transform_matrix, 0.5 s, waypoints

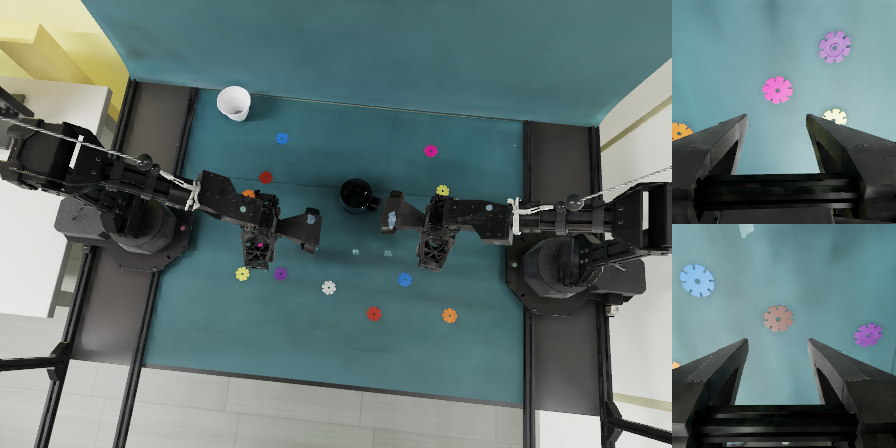R 22 -174 90, 0 1 -100, 99 -14 0, 43. L -14 179 90, 0 0 -100, -100 1 0, 44. Camera -217 17 1048, 26 2 -97, 11 -99 1
right matrix: 0.137 0.991 0.001 0.022 0.991 -0.137 0.008 -0.174 0.008 0.000 -1.000 0.090; gripper: 0.043
left matrix: -0.006 -1.000 -0.004 -0.014 -1.000 0.006 0.001 0.179 -0.001 0.004 -1.000 0.090; gripper: 0.044

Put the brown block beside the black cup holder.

right matrix: 0.137 0.991 0.010 0.020 0.991 -0.137 0.005 -0.175 0.006 0.010 -1.000 0.043
left matrix: -0.007 -1.000 -0.004 -0.014 -1.000 0.007 0.003 0.176 -0.003 0.004 -1.000 0.045; gripper: 0.043
